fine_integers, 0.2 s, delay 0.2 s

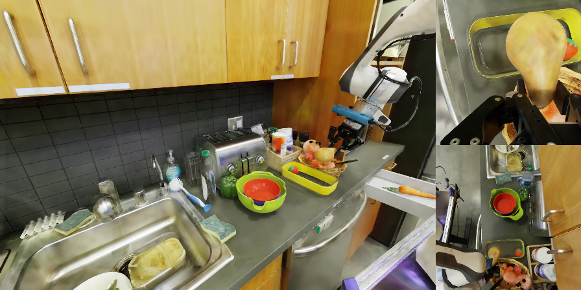R 402 -157 314, 25 34 -91, 97 -9 24, 35. Camera -16 584 630, 85 -39 -35, -44 -90 -6
40247,-15660,31423,-21669,-20674,-6574,3486

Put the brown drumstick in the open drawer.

37222,-21563,31332,-19360,-21617,-6183,0
